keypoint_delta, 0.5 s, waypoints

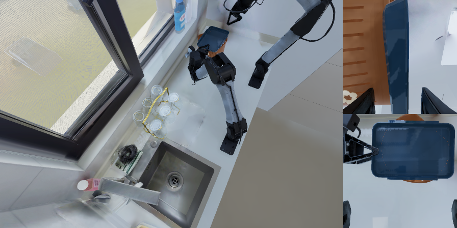R 284 525 797, -37 91 21, 51 1 86, 98. L 175 718 785, 56 0 83, 2 -100 -1, 45. Camera 818, -7 91 42, 100 8 0

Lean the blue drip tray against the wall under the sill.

L505503507490512507490492505
